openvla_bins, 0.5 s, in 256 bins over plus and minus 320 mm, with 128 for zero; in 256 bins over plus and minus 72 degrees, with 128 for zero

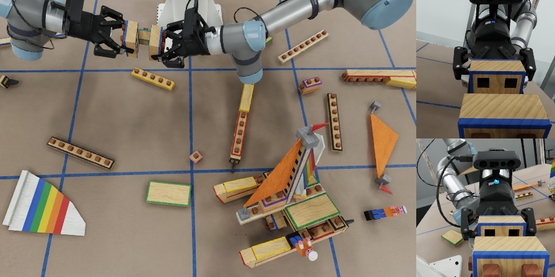R -220 -287 782, 89 15 42, -8 98 -17, 64. L -160 -277 809, -94 -2 34, 8 -98 17, 64. Camera 816, 5 -41 -91

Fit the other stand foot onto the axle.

125 128 127 128 128 128 238 128 128 128 128 128 128 72
